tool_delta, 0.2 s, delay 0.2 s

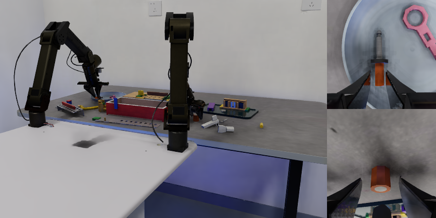R 135 347 1193, 42 86 30, -58 0 81, 49. L -371 340 1569, 9 93 35, 97 0 -24, 20. Camera 371, 0 26 97, 100 1 0

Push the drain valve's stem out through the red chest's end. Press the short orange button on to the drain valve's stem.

R500500504500500500501 L500500505500500500501
